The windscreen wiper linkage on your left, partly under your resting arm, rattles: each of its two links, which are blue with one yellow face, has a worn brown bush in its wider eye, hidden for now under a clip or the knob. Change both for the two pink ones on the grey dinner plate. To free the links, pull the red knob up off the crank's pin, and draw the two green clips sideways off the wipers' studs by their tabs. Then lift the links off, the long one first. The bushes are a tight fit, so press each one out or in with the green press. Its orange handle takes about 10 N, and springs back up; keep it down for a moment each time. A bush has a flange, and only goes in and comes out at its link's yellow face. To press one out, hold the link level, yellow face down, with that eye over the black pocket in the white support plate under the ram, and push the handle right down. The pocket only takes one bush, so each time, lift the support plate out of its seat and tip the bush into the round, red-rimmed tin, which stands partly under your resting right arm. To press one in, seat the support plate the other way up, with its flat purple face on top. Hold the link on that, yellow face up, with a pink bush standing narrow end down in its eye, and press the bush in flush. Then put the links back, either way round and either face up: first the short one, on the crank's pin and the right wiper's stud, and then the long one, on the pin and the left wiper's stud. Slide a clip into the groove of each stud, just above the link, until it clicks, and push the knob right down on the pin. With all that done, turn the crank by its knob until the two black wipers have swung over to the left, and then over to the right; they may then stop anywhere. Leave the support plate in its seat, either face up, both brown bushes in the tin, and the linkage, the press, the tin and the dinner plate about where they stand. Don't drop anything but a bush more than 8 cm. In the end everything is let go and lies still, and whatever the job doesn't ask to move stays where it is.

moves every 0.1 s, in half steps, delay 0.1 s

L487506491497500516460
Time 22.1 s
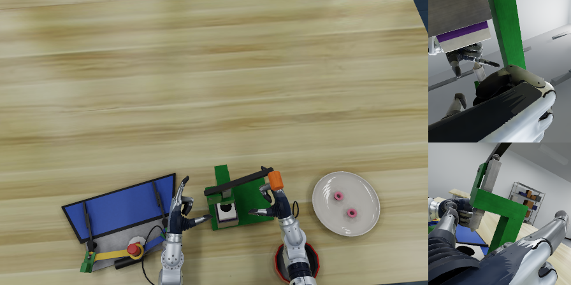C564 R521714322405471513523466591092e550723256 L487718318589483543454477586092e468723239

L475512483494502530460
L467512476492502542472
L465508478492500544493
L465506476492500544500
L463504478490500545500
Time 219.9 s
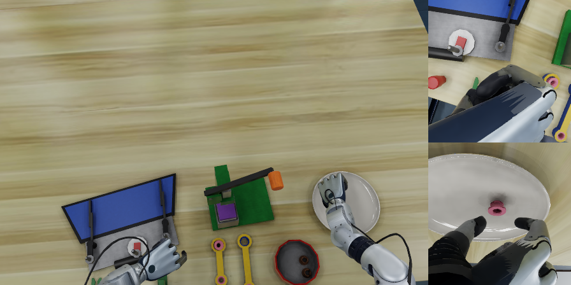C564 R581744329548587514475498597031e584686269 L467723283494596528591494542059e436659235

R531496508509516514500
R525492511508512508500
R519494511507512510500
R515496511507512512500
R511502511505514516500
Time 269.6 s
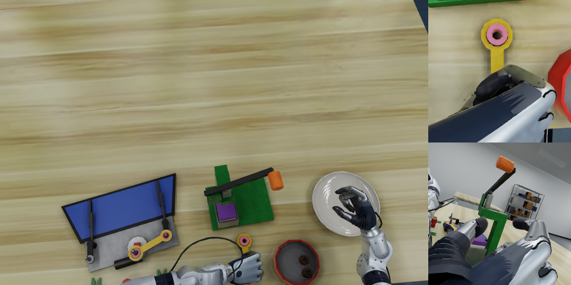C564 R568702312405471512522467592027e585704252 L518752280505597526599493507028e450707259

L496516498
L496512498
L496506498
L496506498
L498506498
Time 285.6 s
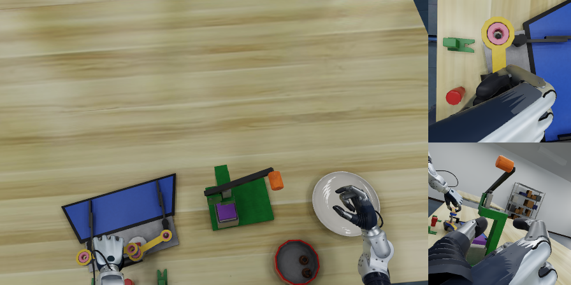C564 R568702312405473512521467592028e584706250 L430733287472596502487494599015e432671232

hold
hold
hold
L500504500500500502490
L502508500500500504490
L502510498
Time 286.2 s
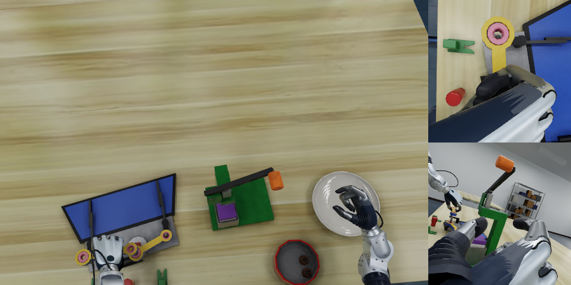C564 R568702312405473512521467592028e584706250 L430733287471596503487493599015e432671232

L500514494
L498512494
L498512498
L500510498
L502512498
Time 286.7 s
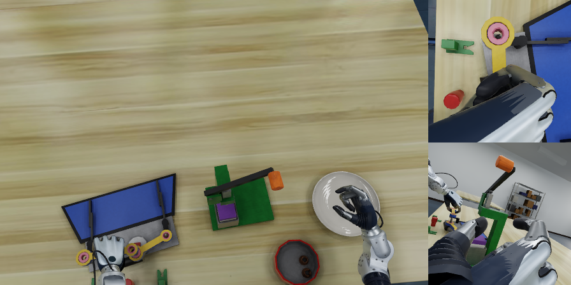C564 R568702312405473512521467592028e584706250 L430735287470595503487493599015e432675231

L502512498
L502512498
L502512498
L502514500
L502516500
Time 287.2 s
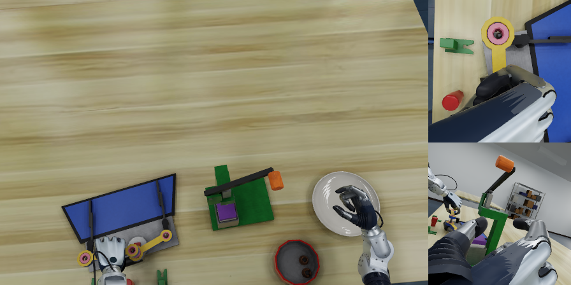C564 R568702312405473512521467592028e584706250 L430737287470595502487494599015e432677231

L502518500
L500500500
L500500500
hold
hold
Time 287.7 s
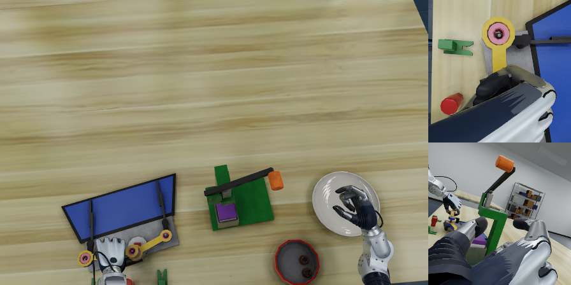C564 R568702312405473512521467592028e584706250 L429738287469595502487494599015e432679230

hold
hold
L500492500
L500484500
L500476502
L498472502
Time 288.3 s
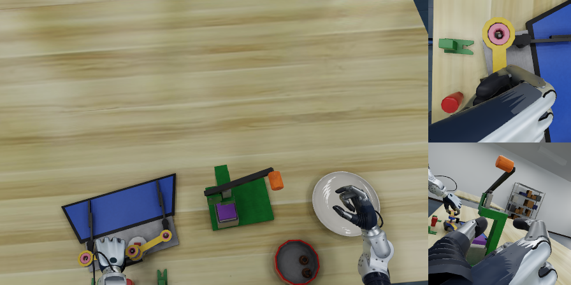C564 R568702312405473512521467592028e584706250 L430737286470595502487494599016e432677231

L498472502
L498470504
L506482504
L506490506
L504496504
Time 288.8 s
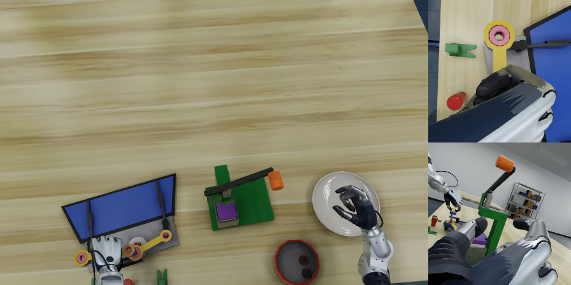C564 R568702312405473512521467592028e584706250 L429733286469595502486494599016e432671232

hold
hold
hold
hold
hold
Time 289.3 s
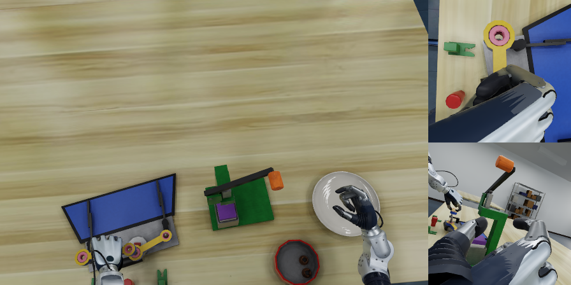C564 R568702312405473512521467592028e584706250 L429732287469595502486493599016e432672232

hold
L502504500498502506490
L506506500499502512490
L506510498499502514490
L504516492497502514490
L502516494496502508490
L500514496
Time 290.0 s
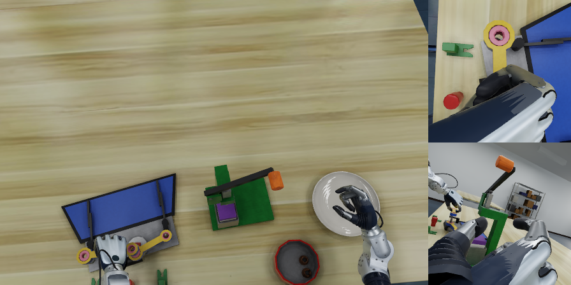C564 R568702312405473512521467592028e584706250 L431734287463593503488493599016e432676232

L496512496
L498512498
L500512498
L502512498
L502512498
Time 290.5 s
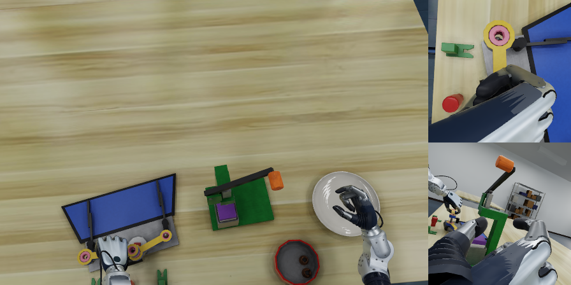C564 R568702312405473512521467592028e584706250 L430736287462592502488493599016e432679231

L500514500
L502518500
L502520498
L502518498
L502516500
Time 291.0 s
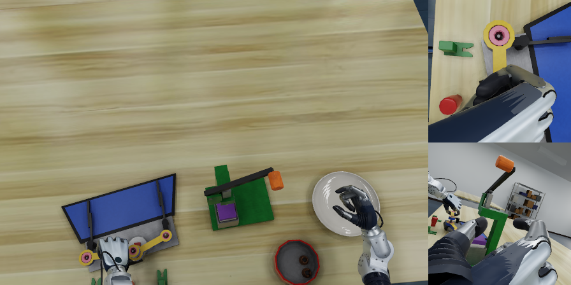C564 R568702312405473512521467592028e584706250 L430739287462592502488493599016e432682231

L502518500
L502518500
L502518498
L502516500
L502510500
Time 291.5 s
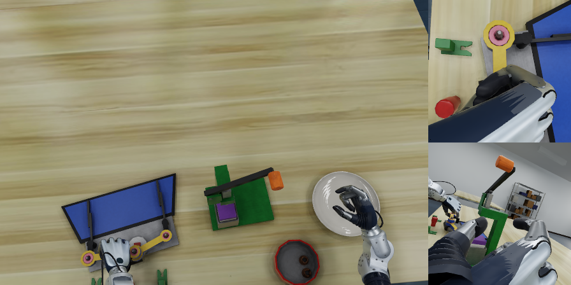C564 R568702312405473512521467592028e584706250 L430742287462592502488493599016e432685231

L502506500
L502504500
hold
L502504498
L504502500
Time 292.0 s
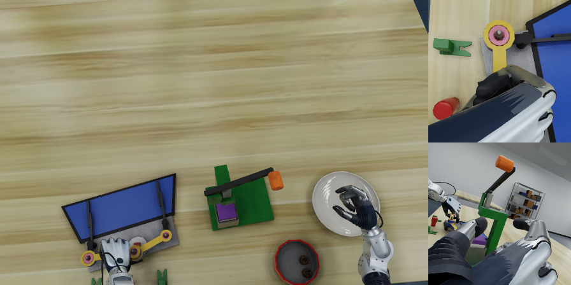C564 R568702312405473512521467592028e584706250 L430743287462592502488493599016e432686231

L504502500
L504502498
hold
hold
L502502500500500500525
L502502500500500500525
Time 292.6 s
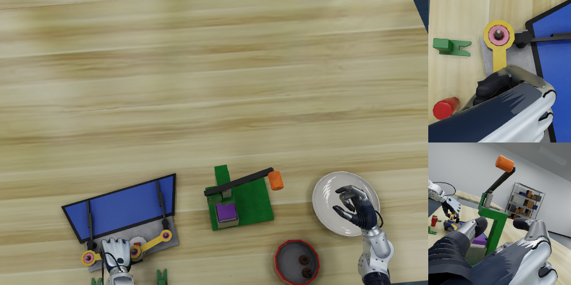C564 R568702312405473512521467592028e584706250 L430743287461592502489493599016e432686231

L500502498500500500518
L498496502
L498496502
L498496502
L496496502
L496474502
L498452502
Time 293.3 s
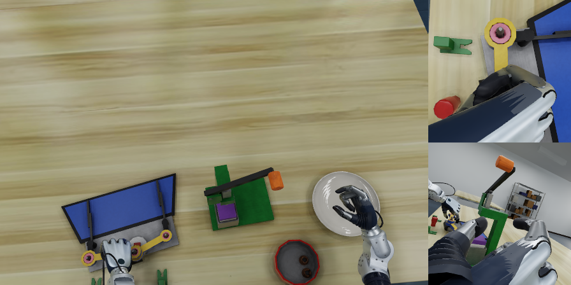C564 R568702312405473512521467592028e584706250 L430742287461592502489493599033e432684231

L492436506510496497500
L487434513522494495500
L465440524534490496500
L448446533542488498500
L456464529532490500500
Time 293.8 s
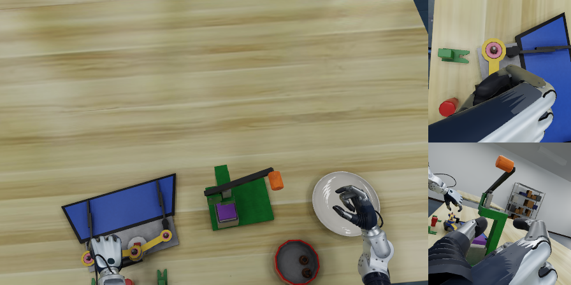C564 R568702312405473512521467592028e584706250 L427731288462592512487482597033e432676230

L451480515532490502500
L450492505536488502500
L456508468534486504500
L475516439527488509500
L490516436519492509500
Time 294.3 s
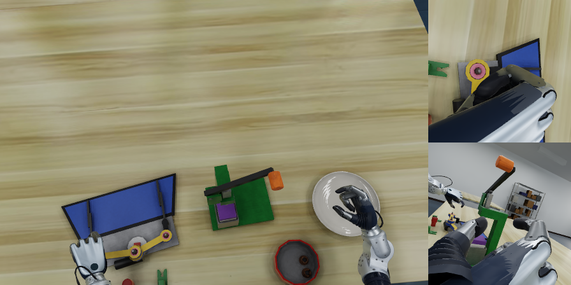C564 R568702312405473512521467592028e584706250 L417729288459586531479458588033e433680224

L491514440510500505500
L490522436500508500500
L486530429494510496500
L486538435489512491500
L485540445483512489500
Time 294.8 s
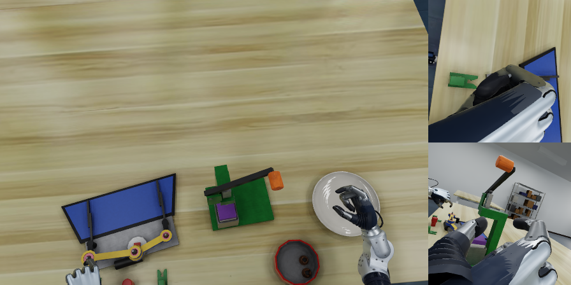C564 R568702312405473512521467592028e584706250 L415734273458584535483455588033e436681216

L485540451481512487500
L490528466487508491500
L492528470483510489500
L494530472477514487500
L496530472477514487500
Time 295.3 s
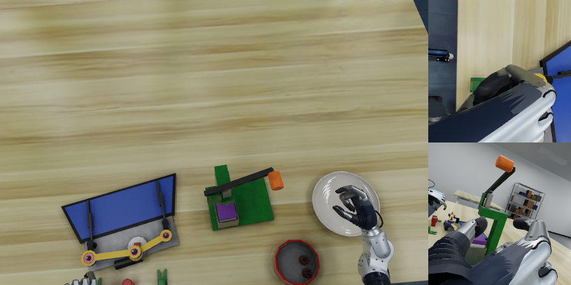C564 R568702312405473512521467592028e584706250 L414740267469590529492467594033e435678216

L499528476475512487500
L499526480475512487500
L499524482475514489500
L499524482475512489500
L501524482473512489500
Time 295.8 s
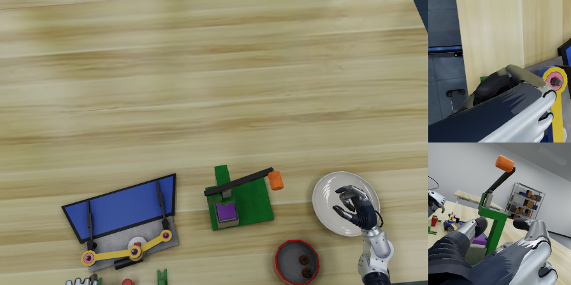C564 R568702312405473512521467592028e584706250 L415744265478596519501480598033e434675220

L501524482473514489500
L499518482480508493500
L497514480488500497500
L495508482492496498500
L493506486
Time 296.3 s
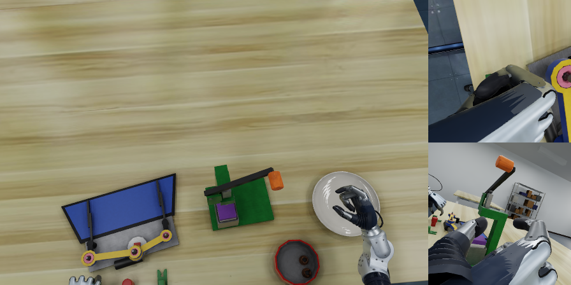C564 R568702312405473512521467592028e584706250 L416746265484598510509492599033e433675223

L493506486
L493504486
L495504490
L498502494
hold
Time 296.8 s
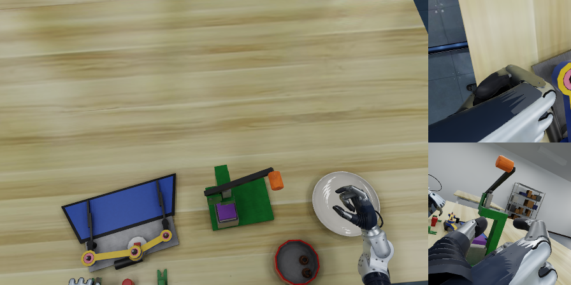C564 R568702312405473512521467592028e584706250 L415747263484598507508494599033e433675223

hold
hold
L498506500500492502500
L498512502500484502500
L500512502502484500500
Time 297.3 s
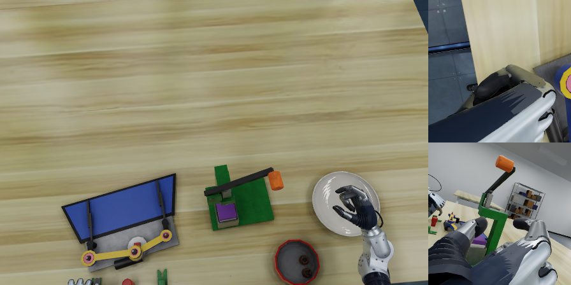C564 R568702312405473512521467592028e584706250 L415748263483598506505494600033e433675223

L502512502502490500500
L502514502
L502512500
L502514498
L502516498
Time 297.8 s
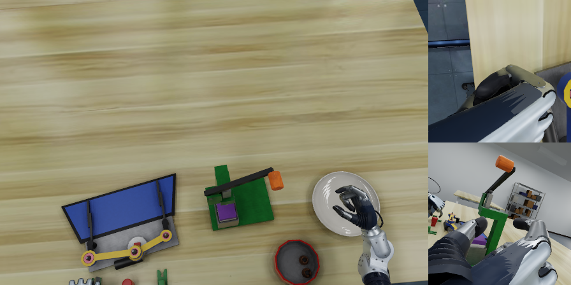C564 R568702312405473512521467592028e584706250 L415750263483598507498493600033e434679221

L502514498
L502508496
L502502498
hold
hold
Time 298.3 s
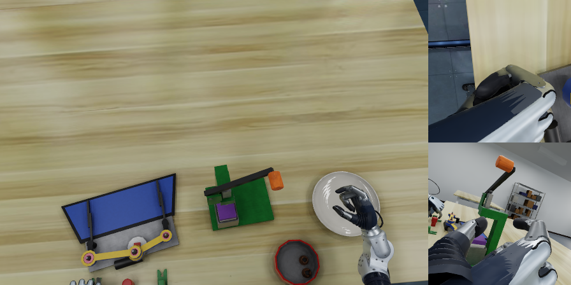C564 R568702312405473512521467592028e584706250 L415752263483598506498493600033e434680221

L502500502500500500465
L502500500500500500465
L502500502500500500483
L500500502500500500483
L500500502500500500483
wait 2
L502480500
L502460498502500498490
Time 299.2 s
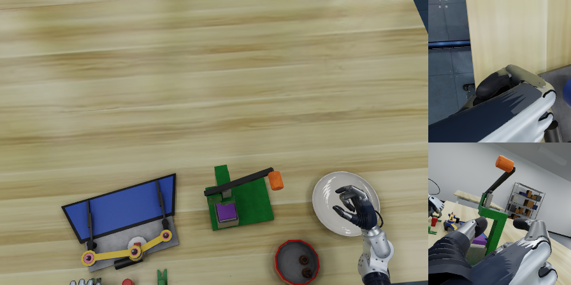C564 R568702312405473512521467592028e584706250 L415752263482598506499494600021e434679221

L484434497512492493490
L468420502526484491490
L457416512532484492490
L453414527536486498490
L463432548536490502490
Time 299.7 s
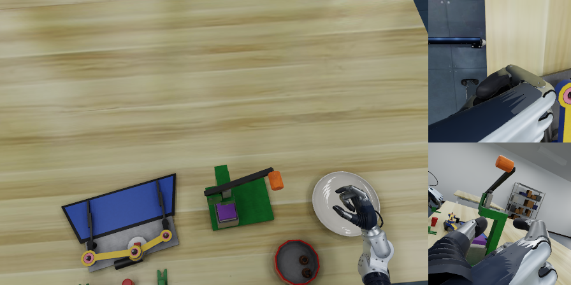C564 R568702312405473512521467592028e584706250 L409738259486598513491486599021e434669224

L473450560532492502490
L499484552520492503490
L514508529504492504490
L519518515498492502490
L519514509492492502490
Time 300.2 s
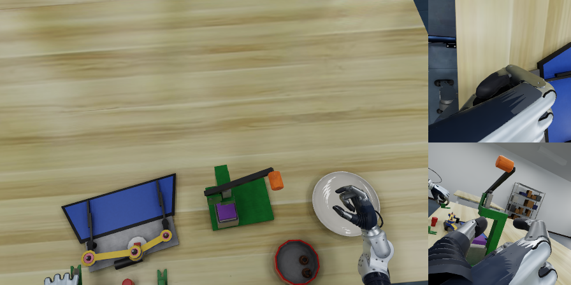C564 R568702312405473512521467592028e584706250 L409733269484595525488473595021e434667225

L516512505488492501490
L517506509490492501490
L513500515492494500490
L513500515490494501490
L511500515488494501490
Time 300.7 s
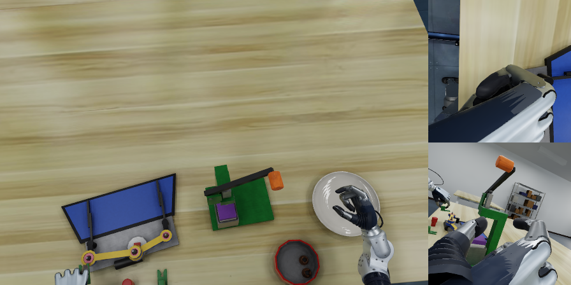C564 R568702312405473512521467592028e584706250 L413736270483598514483483597021e434666227

L509498514494496502490
L505496514490496501490
L503496512482494501490
L501494512488496501490
L499494510
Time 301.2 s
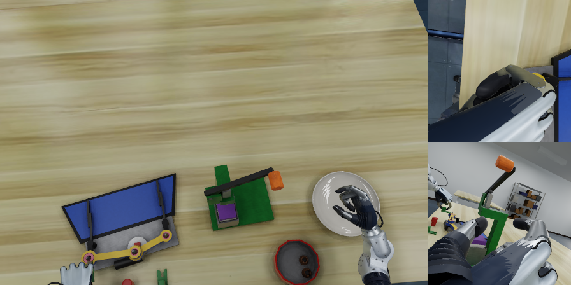C564 R568702312405473512521467592028e584706250 L415736272482598503480493598021e434665227

L496496504
L496496502
L498496502
L498496502
hold
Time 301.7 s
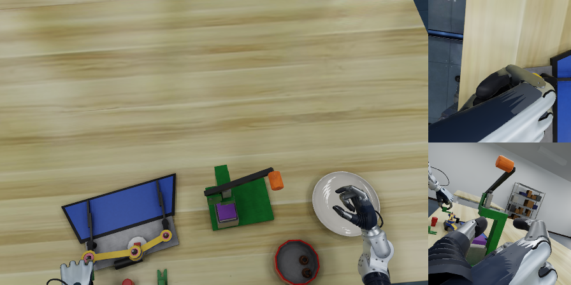C564 R568702312405473512521467592028e584706250 L415736273482598502479494598021e434665227

hold
hold
L498502500
L498504500
L498508498
L498508496
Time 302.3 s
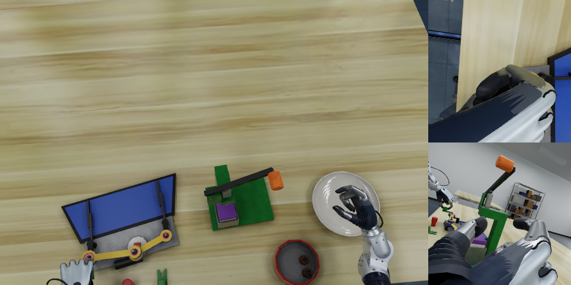C564 R568702312405473512521467592028e584706250 L415736273482598504480493598021e434665227

L498508496
L496508496
L498508496
L498508494
L498508494
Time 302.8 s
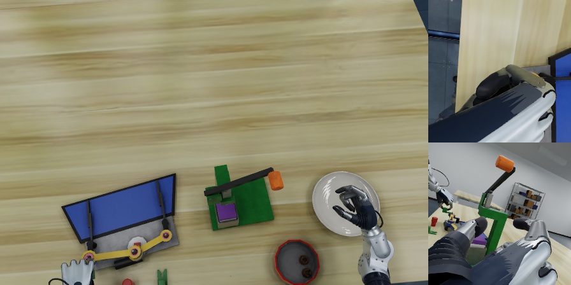C564 R568702312405473512521467592028e584706250 L415737273482598504479493598021e434665229

L498510496
L496508496
L500500500500500500490
L500500500
hold
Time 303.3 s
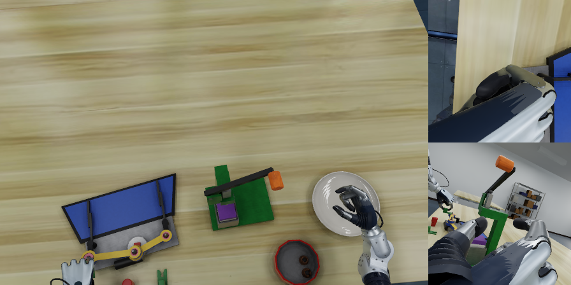C564 R568702312405473512521467592028e584706250 L414737274481598505479491597021e434666231

hold
hold
hold
hold
L496500502
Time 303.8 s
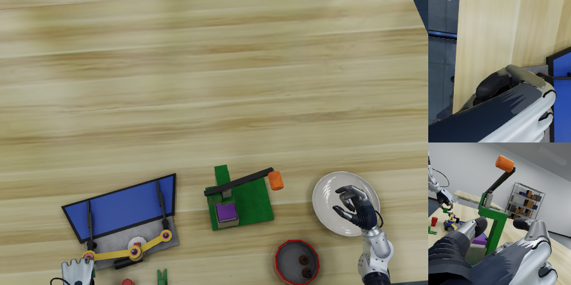C564 R568702312405473512521467592028e584706250 L415737274481598505480491598021e434666231

L494500506
L495500510
L497502510
L496500508
L496500508
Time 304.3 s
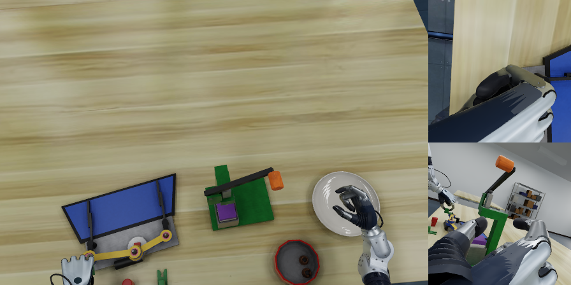C564 R568702312405473512521467592028e584706250 L414737276481598505480492598021e434665233

L498498508
L499498510
L499498510
L499498512
L499498512
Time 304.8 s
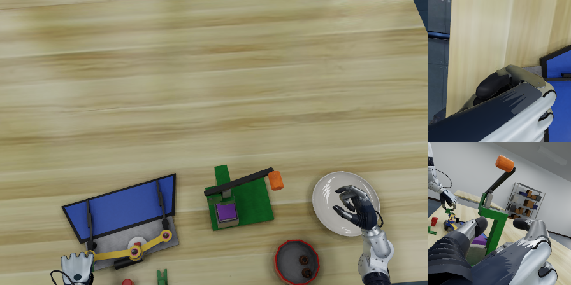C564 R568702312405473512521467592028e584706250 L414737278481598504480492598021e434665235

L498498508
L498496508
L498496508
L498496508
L498496508
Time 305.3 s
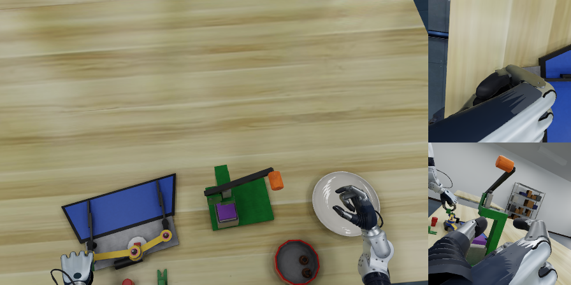C564 R568702312405473512521467592028e584706250 L413737278482598504479493598021e434665236

L500496508
L500496508
L500496508
L500496508
L500496508502502502520
L500496508502502502520
L500496508502502502514
L500498506
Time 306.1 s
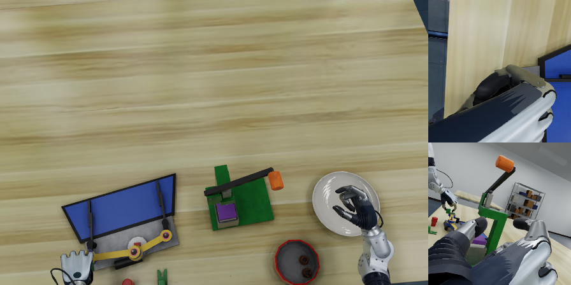C564 R568702312405473512521467592028e584706250 L413737279482598504479493598030e434665236

L500498506
L500498506
L500496502
L500496500500500500500
L500492500
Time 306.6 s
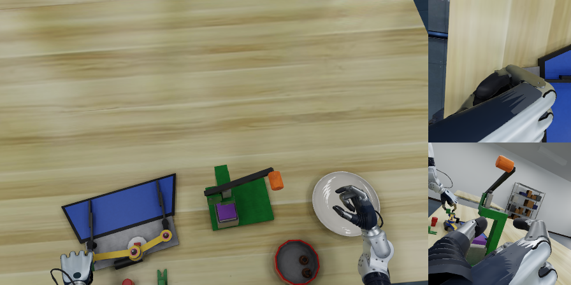C564 R568702312405473512521467592028e584706250 L413737279481598504479492598032e434665235

L502488498
L502478496
L504470502
L507464512504502496500
L507464518507500490500
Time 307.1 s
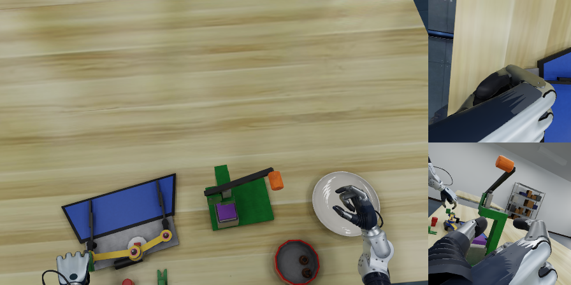C564 R568702312405473512521467592028e584706250 L413733278482598503478492597032e434666227

L527474517515498481500
L545486514521494475500
L556512493519492477500
L559534473515490481500
L554548455507490486500
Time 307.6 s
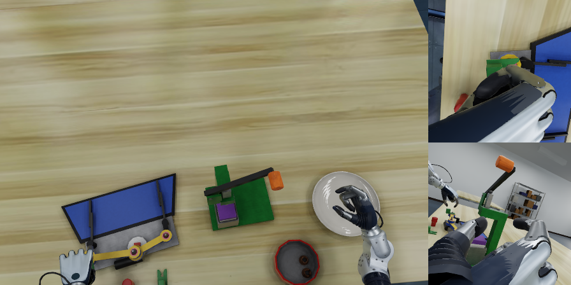C564 R568702312405473512521467592028e584706250 L419730279494599514473484595032e434668222

L537556446502490492500
L523562439498490498500
L514568431494488502500
L502564428487484513500
L492558430479480521500
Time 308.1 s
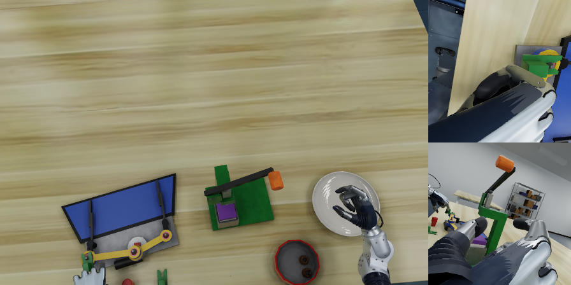C564 R568702312405473512521467592028e584706250 L425741270495598518464481591032e434673220

L508536427477484525500
L530518424481490523500
L554508429485500515500
L565506442488504509500
L572506456492508502500
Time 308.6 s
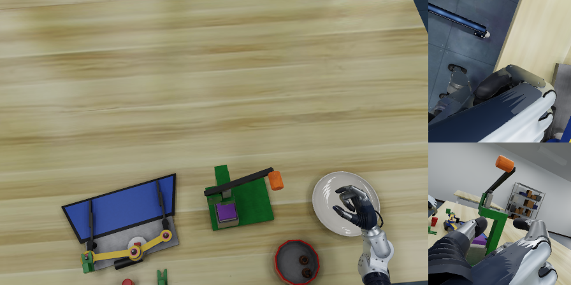C564 R568702312405473512521467592028e584706250 L430748255479598505459486590032e436681215

L576504464494510498500
L579498480496512496500
L582496491498514492500
L571494516498516492500
L560496531496518492500
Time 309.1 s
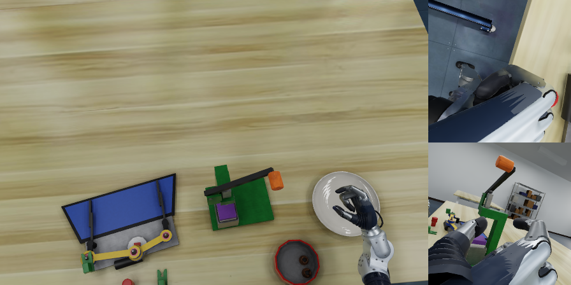C564 R568702312405473512521467592028e584706250 L445748254481598507467487593032e437687215

L540494544494518496500
L526496543492516498500e492516535
L526492537492514498500e495514526
L532488534496516498500
L536486532500516498500
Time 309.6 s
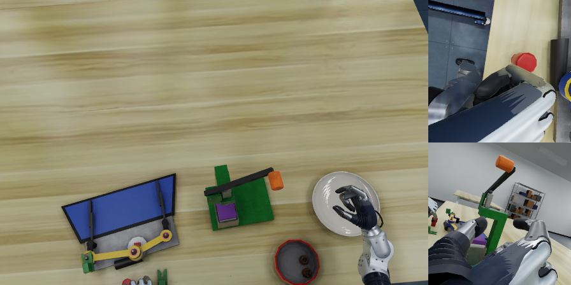C564 R568702312405473512521467592028e584706250 L450747265482598506477489597032e436692222

L525492513498510498500
L524500501496508498500
L526506497494508498500e507514490
L528504498496508498500e511516483
L524500503498510500500
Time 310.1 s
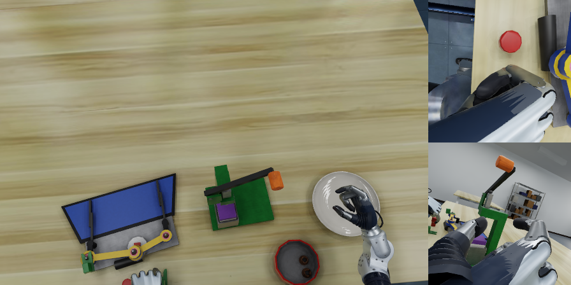C564 R568702312405473512521467592028e584706250 L455747267482598504484493598033e436695226

L523496509500510500500
L522500505500510500500
L526502499498510498500e509512485
L522502497498508498500e509508481
L514496501
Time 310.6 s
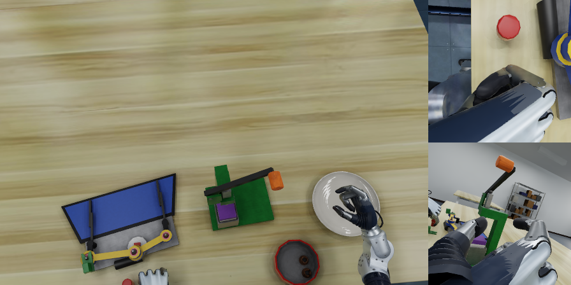C564 R568702312405473512521467592028e584706250 L459748268481598504489494599033e437698225

L508494506
L508494502
L508496500
L508494500
L508496500
